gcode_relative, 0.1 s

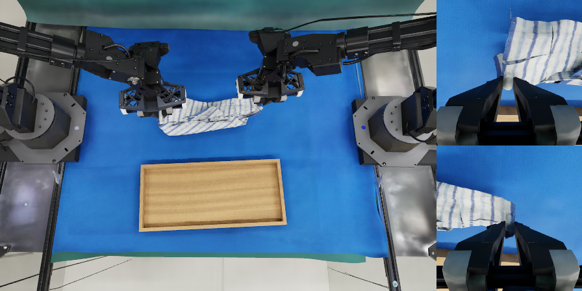R 52 -109 98, 2 6 -100, 10 -99 -6, 8. L 20 151 85, 0 -1 -100, 10 -99 1, 9. Camera -278 8 790, 29 -1 -96, 1 -100 1

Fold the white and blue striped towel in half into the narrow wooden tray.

T1 G91 G1 X-6.3 Y-0.1 Z0.5 A0.0 B0.0 C0.0 S0.0
T2 G91 G1 X-4.7 Y0.0 Z0.6 A0.0 B0.0 C-0.3 S0.0
